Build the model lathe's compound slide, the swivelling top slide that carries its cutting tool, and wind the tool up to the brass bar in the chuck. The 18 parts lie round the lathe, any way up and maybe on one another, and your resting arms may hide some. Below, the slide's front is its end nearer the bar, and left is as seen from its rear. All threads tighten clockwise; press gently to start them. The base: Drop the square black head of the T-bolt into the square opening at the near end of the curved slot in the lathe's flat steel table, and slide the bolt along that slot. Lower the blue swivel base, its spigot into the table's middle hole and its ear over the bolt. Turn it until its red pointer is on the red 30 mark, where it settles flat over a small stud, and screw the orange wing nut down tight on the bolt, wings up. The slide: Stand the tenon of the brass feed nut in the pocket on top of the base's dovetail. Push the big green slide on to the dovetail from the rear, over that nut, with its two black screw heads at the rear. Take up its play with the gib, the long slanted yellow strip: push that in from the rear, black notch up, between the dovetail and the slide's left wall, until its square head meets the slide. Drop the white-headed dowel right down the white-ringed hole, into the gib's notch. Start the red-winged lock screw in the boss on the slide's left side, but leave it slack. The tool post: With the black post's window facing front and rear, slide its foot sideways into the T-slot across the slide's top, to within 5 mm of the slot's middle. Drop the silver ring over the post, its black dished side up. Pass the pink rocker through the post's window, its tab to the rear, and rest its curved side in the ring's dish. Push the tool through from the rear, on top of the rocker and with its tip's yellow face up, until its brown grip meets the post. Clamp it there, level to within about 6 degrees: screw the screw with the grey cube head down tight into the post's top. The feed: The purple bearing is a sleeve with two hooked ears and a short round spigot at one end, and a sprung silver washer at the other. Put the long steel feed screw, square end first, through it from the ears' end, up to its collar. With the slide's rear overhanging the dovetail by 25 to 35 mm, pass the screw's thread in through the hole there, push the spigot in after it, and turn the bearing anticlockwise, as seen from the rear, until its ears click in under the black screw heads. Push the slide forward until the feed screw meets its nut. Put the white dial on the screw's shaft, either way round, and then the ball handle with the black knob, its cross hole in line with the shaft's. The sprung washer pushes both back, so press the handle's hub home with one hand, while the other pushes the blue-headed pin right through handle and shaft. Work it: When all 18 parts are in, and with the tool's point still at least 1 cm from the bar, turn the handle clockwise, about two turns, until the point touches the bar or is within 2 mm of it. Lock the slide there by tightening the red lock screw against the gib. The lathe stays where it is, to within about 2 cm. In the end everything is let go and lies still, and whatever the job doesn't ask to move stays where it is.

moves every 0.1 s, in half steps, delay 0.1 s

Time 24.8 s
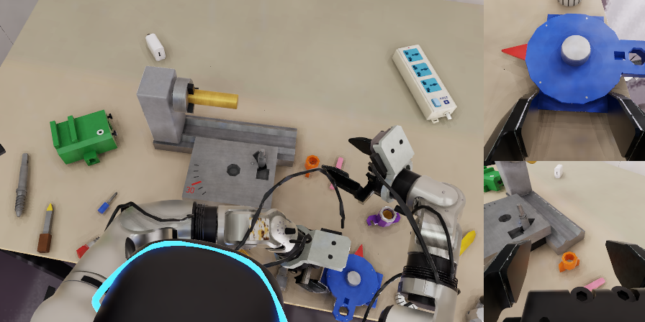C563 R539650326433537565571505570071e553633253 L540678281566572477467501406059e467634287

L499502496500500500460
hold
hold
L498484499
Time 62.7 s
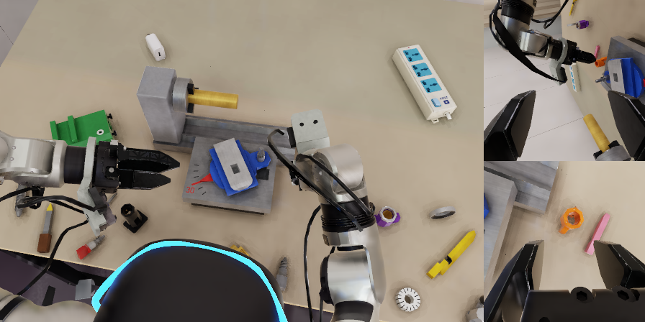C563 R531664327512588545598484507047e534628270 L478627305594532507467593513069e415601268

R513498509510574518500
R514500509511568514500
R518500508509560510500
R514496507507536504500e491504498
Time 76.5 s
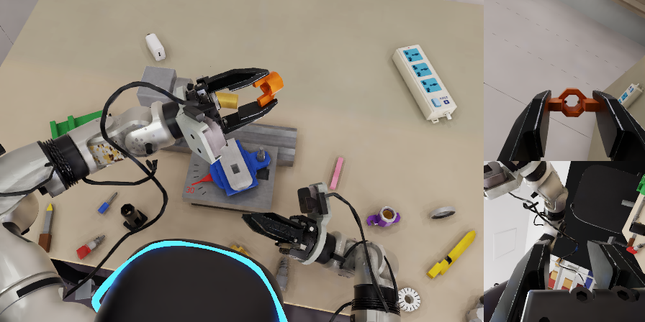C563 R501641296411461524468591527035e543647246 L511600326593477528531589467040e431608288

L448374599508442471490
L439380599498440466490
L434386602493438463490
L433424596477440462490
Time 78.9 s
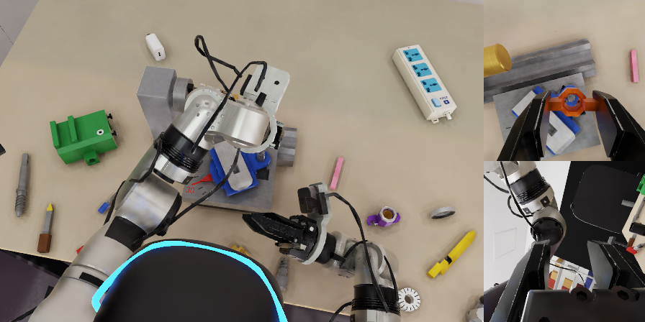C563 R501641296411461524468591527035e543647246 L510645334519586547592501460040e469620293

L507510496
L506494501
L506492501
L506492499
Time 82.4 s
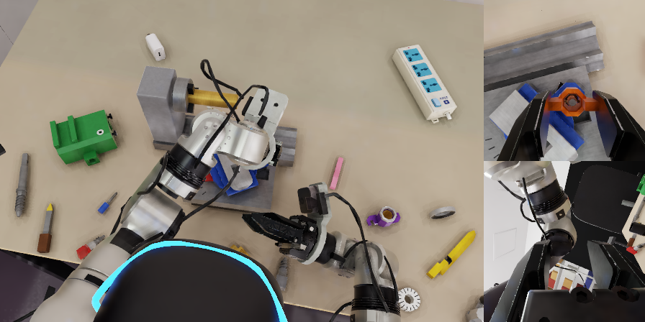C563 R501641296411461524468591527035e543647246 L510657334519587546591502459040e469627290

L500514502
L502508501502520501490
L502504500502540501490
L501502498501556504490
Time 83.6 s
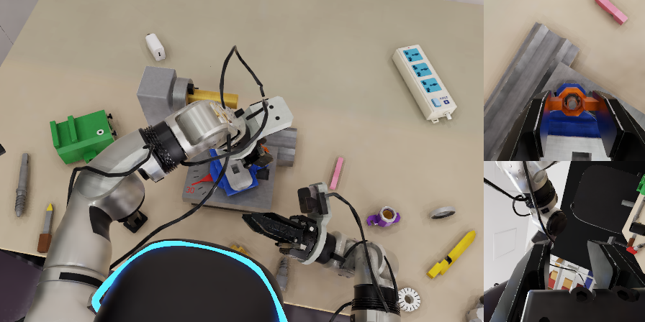C563 R501641296411461524468591527035e543647246 L512659332545587522536504407040e459614295

L497500505500512500490
L497500505
L497500505
L497500505
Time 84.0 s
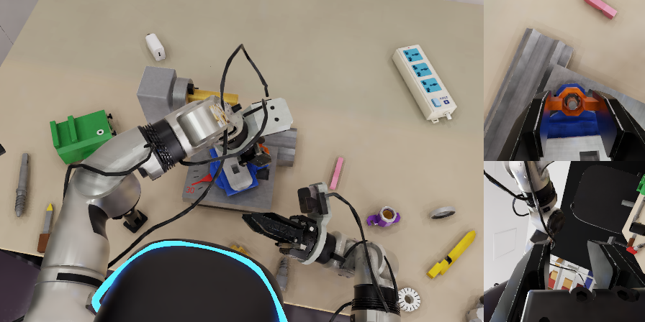C563 R501641296411461524468591527035e543647246 L512659331547587517527504404040e459613295

L497500505
L499500504
hold
L499500502500498500520
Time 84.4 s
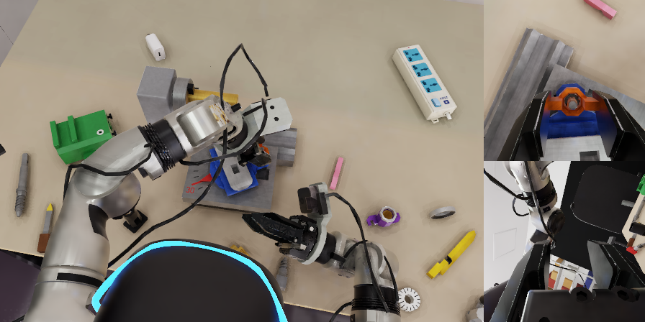C563 R501641296411461524468591527035e543647246 L512659332547587517527504404040e459613295

L499500502500498502520
L500498502500498500518
L500496500
L500494502
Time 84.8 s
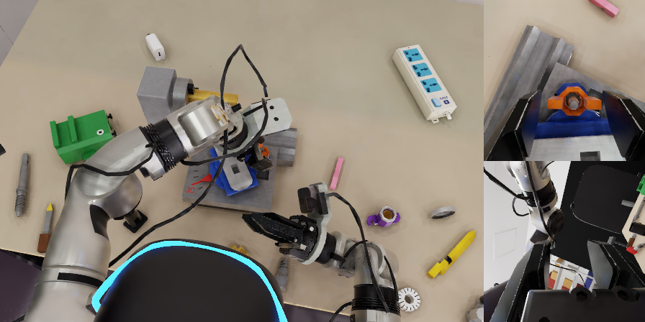C563 R501641296411461524468591527035e543647246 L511660332546587517528504404058e459613295

L502496500
hold
L493474496
L486450493
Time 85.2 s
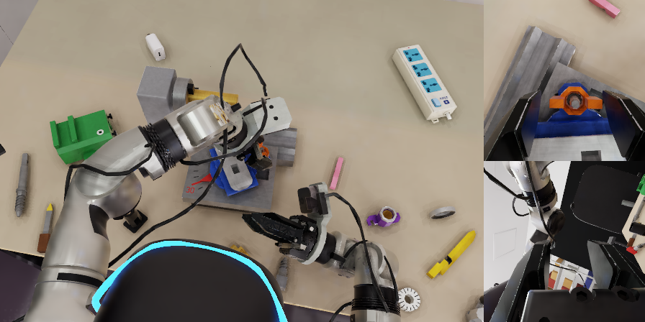C563 R501641296411461524468591527035e543647246 L511659332546587518529504404059e458613295

R500504518507510478495 L472436488502504491512
R503508536513520458495 L467438483502506481512
R504508552519526440500 L450456481505512460507
R506508558522528435500 L443474477505516443500
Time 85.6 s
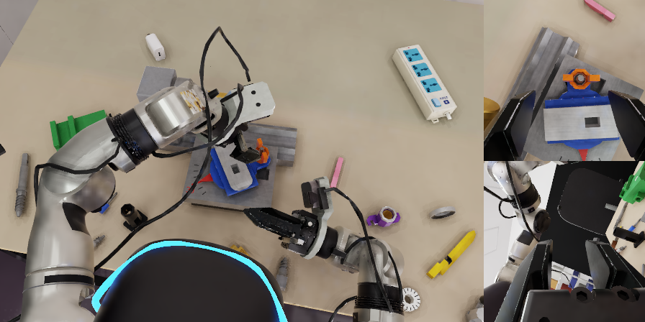C563 R501642299407475528485593532032e543646247 L504650332552583519529504404070e449610294

R507508562521530433500 L441486475510520432500
R509512562521530431500 L453486474515524426500
R509514564520532429500 L450496479517522426500
R511514561520532429500 L443502487519520425500
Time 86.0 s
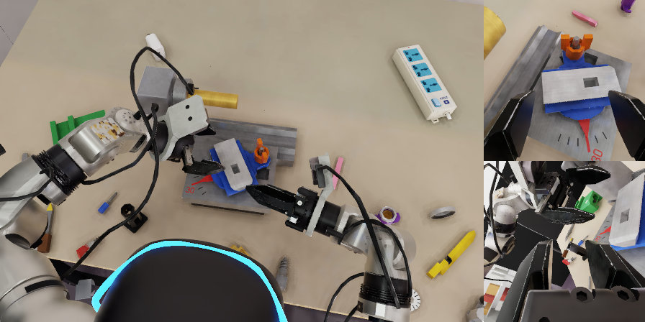C563 R502645310410508543528586543031e544644250 L491652328579560515522496403070e429619285

R511512561520532429500e495486524 L441510495520514436500
R511514561520530427500e494484528 L444516499520510446500
R509514562520528429500 L463510501515506468500
R506514560520528429500 L478504503509502486500
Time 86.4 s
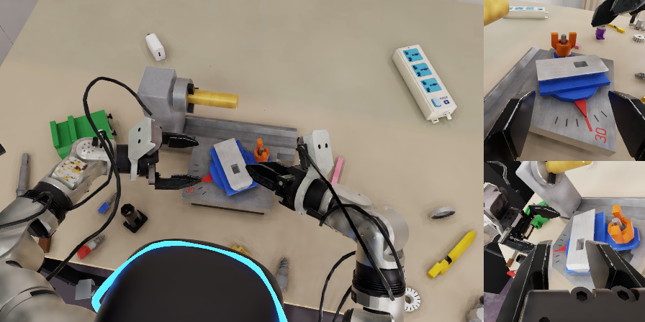C563 R504647320429536560567560543031e542642255 L483655325596526511512497401070e425629278

R513516563522532427500 L490496502
R511514561522532427500
R513510556519528434500
R514508548517524442500
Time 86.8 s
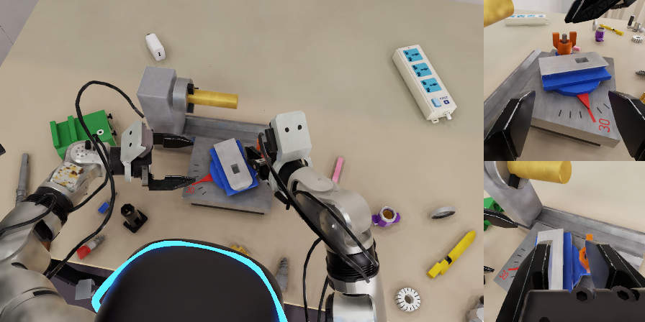C563 R504649331458552574591523535031e538640260 L481656326597523511511499401070e426631278

R514508532510518463500
R508506515506510482500
R506500507502504493500
R503496505
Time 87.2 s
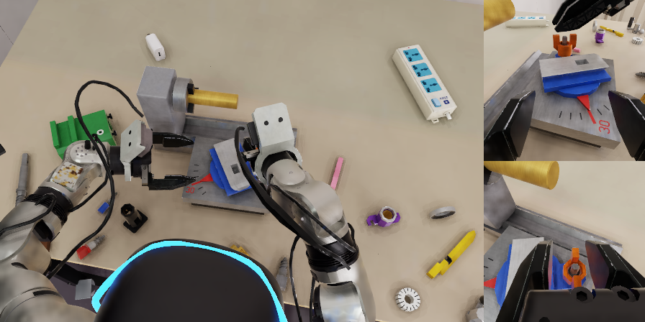C563 R506650335474555580596503529031e534638263 L481655326597522511511499401070e426631278

R505498503
R503496503
R502496501
hold
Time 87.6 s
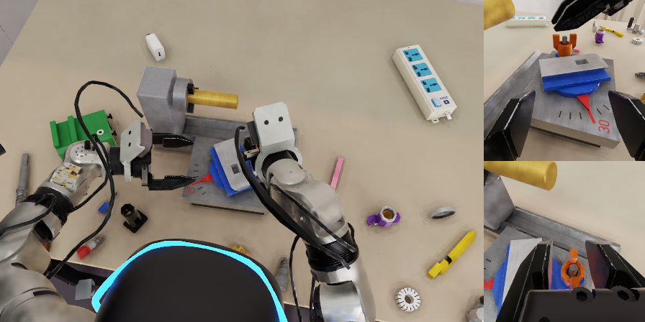C563 R506650336475555580596502528031e534638264 L481655326597522511512499401070e426632278

hold
hold
R502512500
R504528499500502500500
R506538499
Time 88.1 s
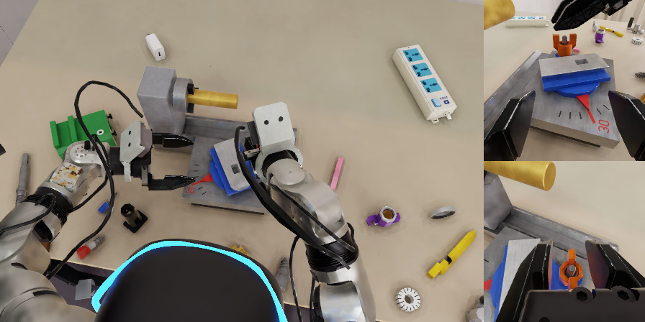C563 R507651336476554581596501527031e535639263 L481655326597522511512499401070e426632278

R508544498498504499500
R504530499
R502516500
R500508498500500500469
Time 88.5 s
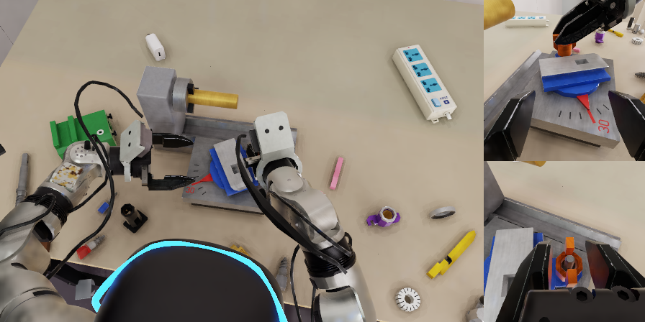C563 R507656336478555581597500526031e535640261 L481655326597522511512499401070e426632278

R501506498498500500469
R500506498499500502482
R501506498499500502494
R501504498499500502494
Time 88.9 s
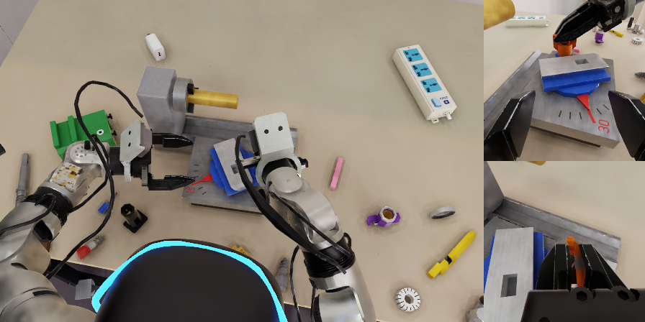C563 R507656336478555581597500526007e535640261 L481655326597522511512499401070e426632278

R500504498498500500494
R504506499498524500494
R508506500498546500494
R515506501498566500494
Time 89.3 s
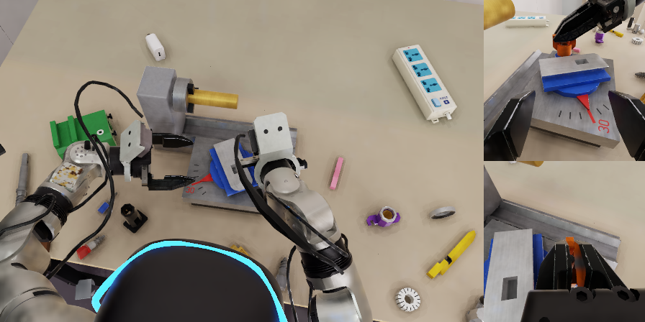C563 R508656336488554583599501514008e530642261 L481655326597522511512499401070e426632278

R516506498498572499493
R514506499498566499493
R510506498498540499493e457498500 Le498498499
R506506499498518499493e490498500 Le498498499
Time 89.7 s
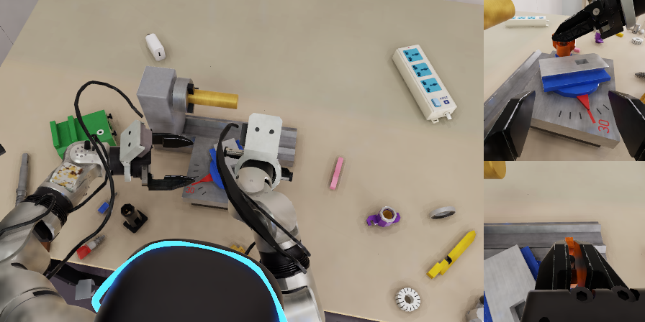C563 R510656336516555582598502480008e519643261 L481655326597522511512499401070e426632278

R500506498e507498502 Le498500499
R503506497500520498493
R503504497499518496493
R503506497497512497493
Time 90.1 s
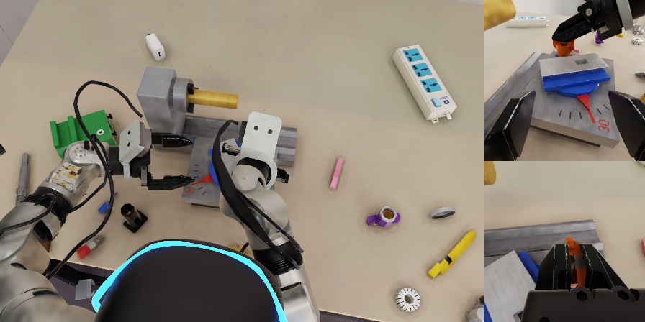C563 R510656336523555580596502471008e517643262 L480655326597522511512499401070e426631278

R500506498
R501506498
R501506498
R501506498
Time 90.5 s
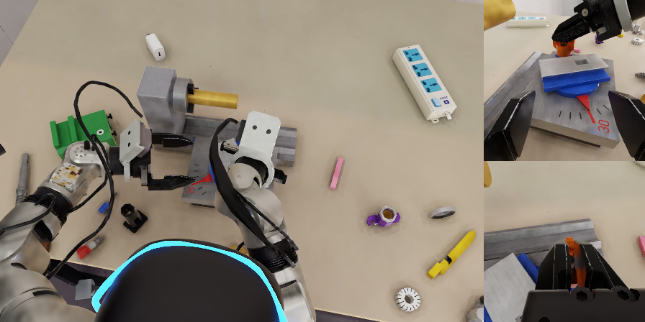C563 R510656336526555580595502468008e516642262 L481655326597522511512499401070e426631278

R501506498
R501506498
R501506498
R501506498
R501506498
R501506498
R501506498
R501506498500500498523
R501506498500500498523
R500502498500500498518
R494492501
R495492503
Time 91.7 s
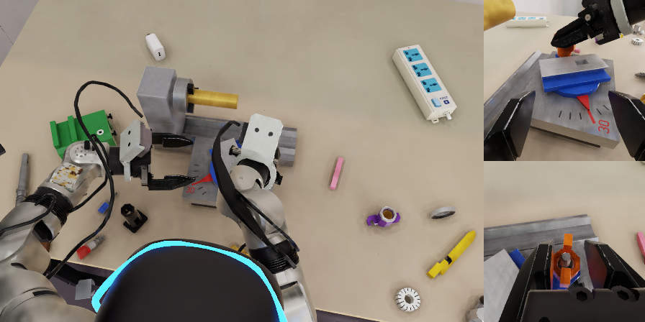C563 R511658336527556578594501467029e516643261 L481655326597522511512499401070e426631278

R495492503
R497494503
R498474500502500500524
R498454500502500500524
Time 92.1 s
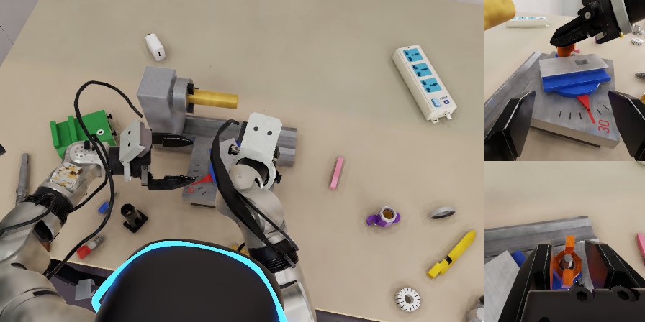C563 R511656336527555579594500467039e516642262 L481655326597522511512499401070e426631278

R496454501500494500491
R498470500497490503479
R500488498497492503486
R500496498
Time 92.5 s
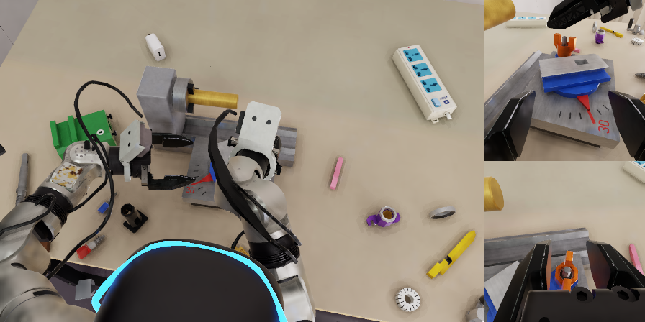C563 R511650336525555580596499470032e516640264 L481655326597522511512499401070e426631278

hold
hold
hold
R500516498499506502500
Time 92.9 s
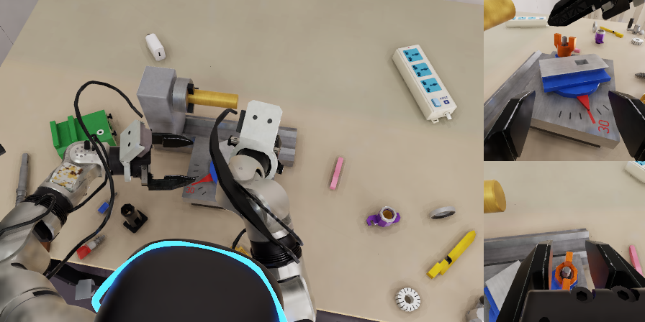C563 R511649336525555580596499471031e516640264 L481655326597522511512499401070e426631278

R500526498499512502500
R501530498498516500500
R501520498500510498500e495504495 Le498498499
R501516498500508498500
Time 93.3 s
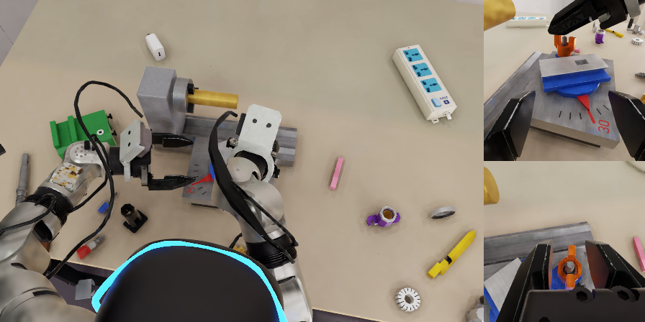C563 R510653336528556578594502466031e514641263 L481655326597522511512499401070e426631278

R501518498500508498500
R500516498498506500500e500502498 Le498498499
R501516498500506498500
R500510498e504502499 Le498500499
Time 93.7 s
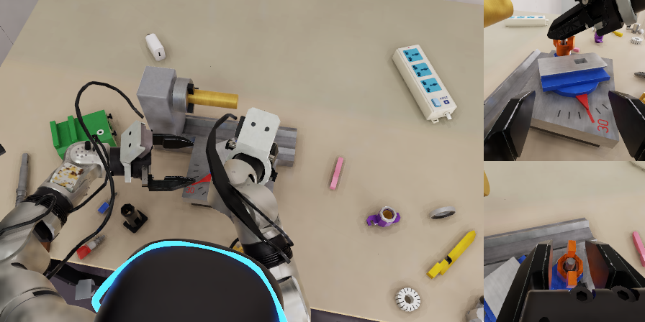C563 R511655336531556577592501461031e514641263 L481656325597522511511499401070e426631278

R498514499500506500500
R497516497498506500500
R498512499
R500508498
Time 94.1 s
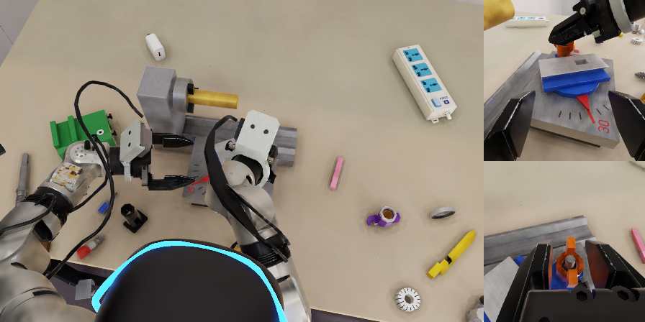C563 R511657336534556576591501459031e514641263 L481655325597522511511499401070e426631278

R500506498500500500469
R498502499500500500469
R498502499500500500482
R498502500500500500493
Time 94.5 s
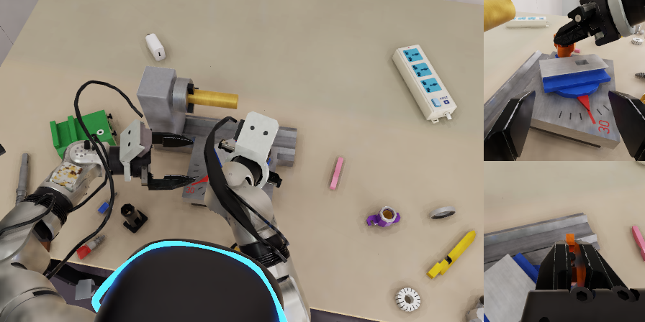C563 R511657335534557575591501458008e514641263 L481655326597522511512499401070e426631278

R498500500500500500493
R498500500500500500493
R500498500500488500493
R500496502500476500493
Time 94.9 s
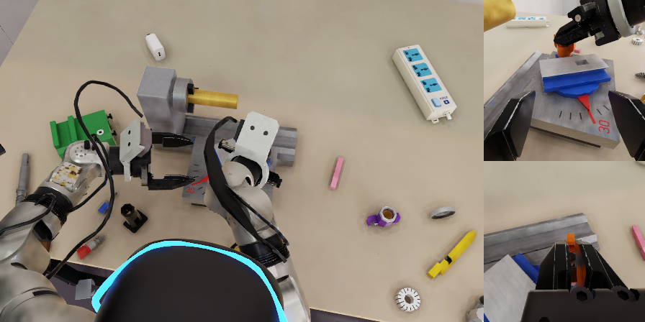C563 R511657335534556575591501458008e514641262 L481655326597522511512499401070e426631278

R499496502500478500493
R499496502500490500493
hold
hold
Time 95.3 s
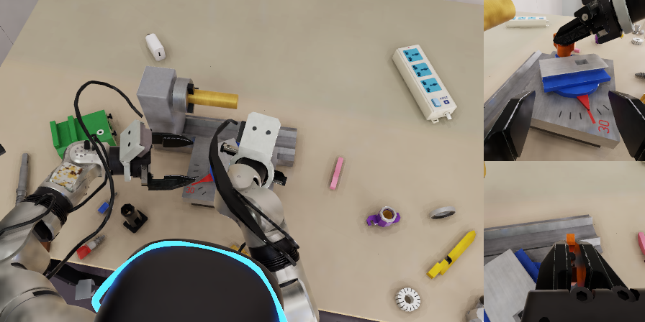C563 R510657336526557578595501467008e517642262 L481655326597522511512499401070e426631278

hold
hold
hold
R502496501
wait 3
R502498501502500500523
R502498501502500500523
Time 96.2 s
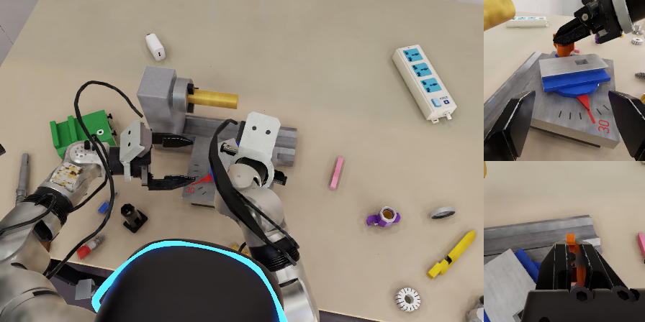C563 R511657336526557578595500468010e517642262 L481655326597522511512499401070e426631278

R500498500502500500518
R498502499
R498504499
R498504499
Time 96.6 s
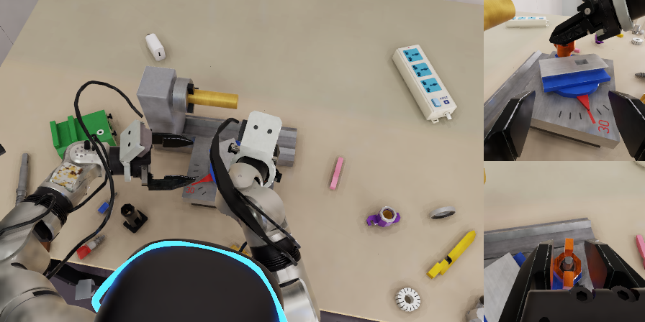C563 R511656336527556579595501467029e517642262 L481655326597522511512499401070e426631278

R498504499
R500482498498500500525
R500460498498500500525
R497472497500502500490
R499500496500504502478
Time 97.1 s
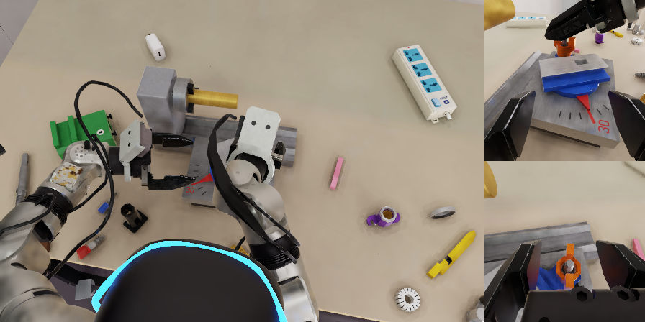C563 R510652336527555579595500468045e516641263 L481655326597522511512499401070e426631278

R499514496500504500486
R500514500
R502516500
R504520499
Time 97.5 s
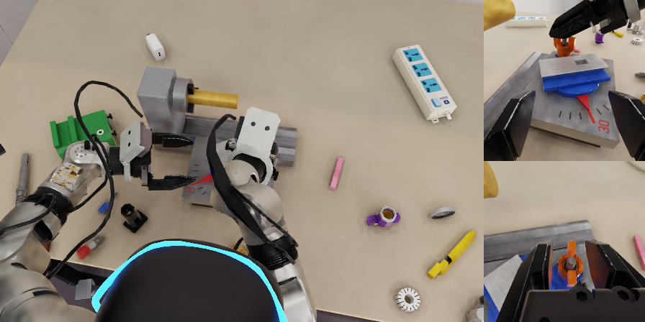C563 R510654335527556578594501466031e516641263 L481655326597522511512499401070e426631278

R504520499
R504516501
R504510501
R506506499
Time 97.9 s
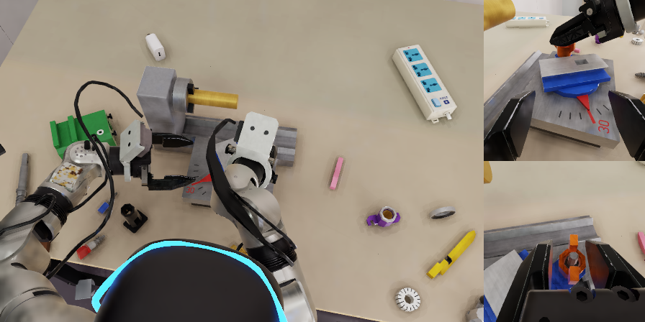C563 R510657335527556578594501466031e516642262 L481655326597522511512499401070e426631278

R506504499500502498469
R506504499500502498469
R504502501500502498482
R502502500500500500493
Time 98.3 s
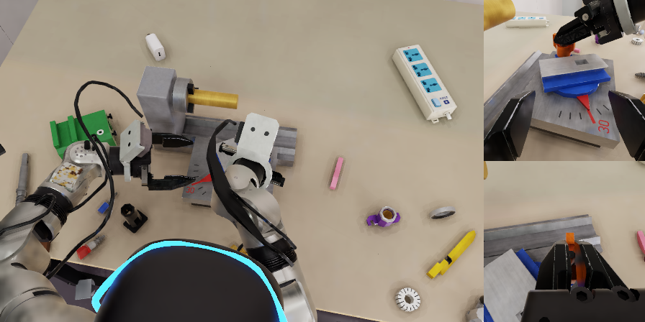C563 R510657335528556578594501466008e516642262 L481655326597522511512499401070e426631278

R502502500500500500493
R502500500500500500493
R502502500
R502504500500496500493
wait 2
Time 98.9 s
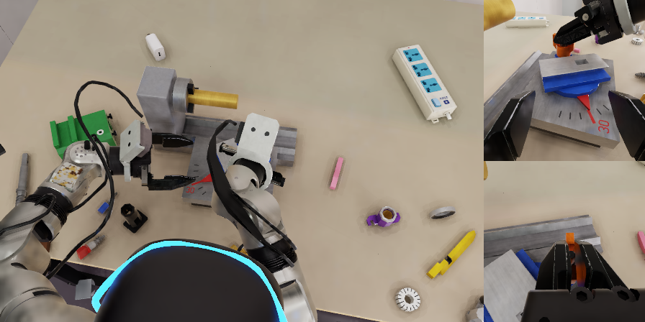C563 R510657335527555579594501467008e516642262 L481655326597522511512499401070e426631278

hold
hold
R500502500498500500523
R500502500498500500523
R500502500498500500518
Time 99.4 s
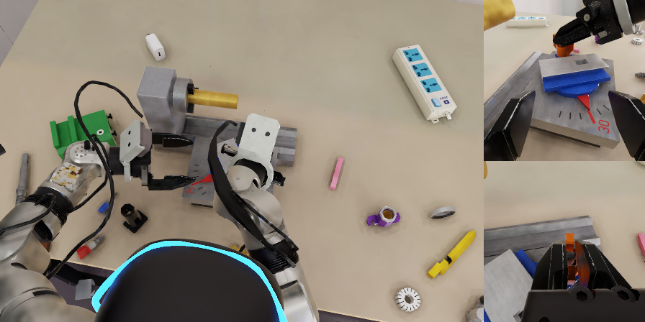C563 R510657335527556579595501467019e517643262 L481655326597522511512499401070e426631278

hold
hold
hold
hold
R498476500502500500525
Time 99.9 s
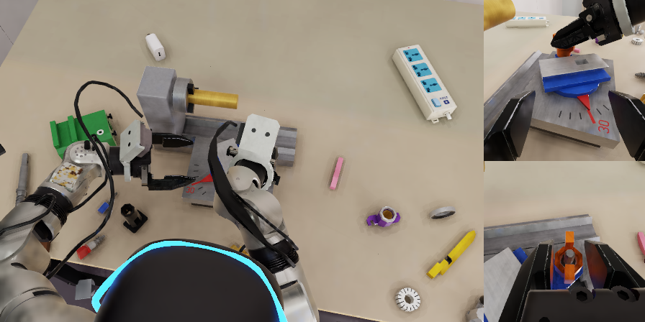C563 R510658335527556578595500467029e517642262 L481655326597522511512499401070e426631278

R498454500500500500525
R498468500500500500490
R498496500500502500478
R500510500500502500486
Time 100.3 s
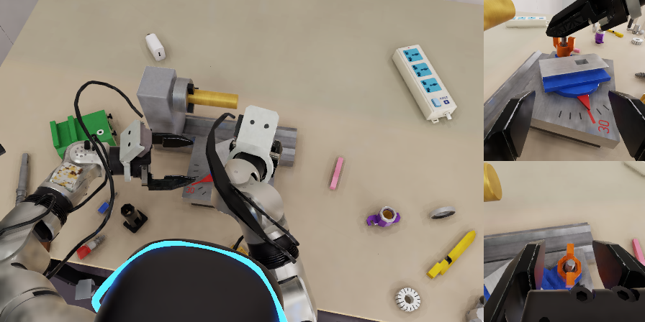C563 R510653336527555579595500467033e516641263 L481655326597522511512499401070e426631278

R502514500
R500516500
R502520500
R504520499
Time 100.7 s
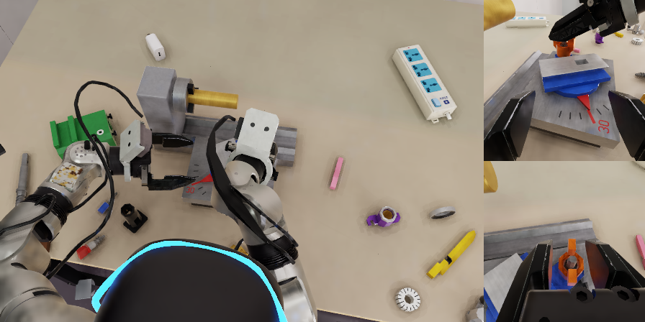C563 R510655336527556578594501467031e516641263 L481655326597522511512499401070e426631278

R504516499
R504510501
R504504501
R504502499500502498469
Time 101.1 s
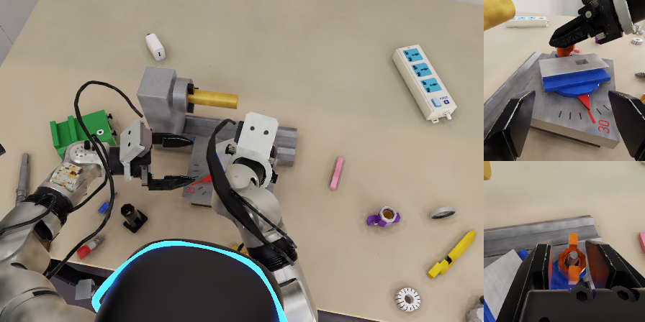C563 R510657336527556578594501467031e516642262 L481655326597522511512499401070e426631278

R502502500500500498469
R502502500500500498482
R500502500500500500493
R500500500500500500493
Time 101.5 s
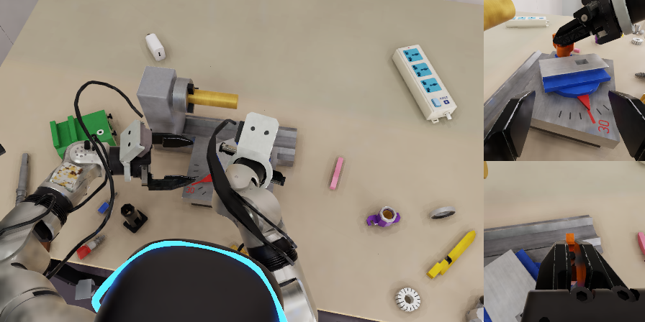C563 R510657336527556578594500467008e516642262 L481655326597522511512499401070e426631278

R500500500500500500493
hold
R502500500
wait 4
R500500498500498500523
R500500498500498500523
R500500500500500500518
hold
hold
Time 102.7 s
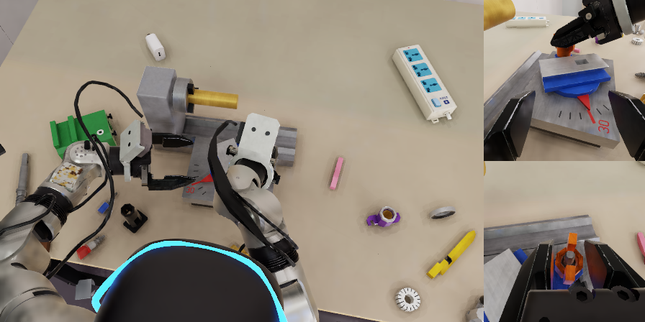C563 R510658335527556578594500467029e517642262 L481655326597522511512499401070e426631278

hold
hold
R498476500502500500525
R498454500500500500525
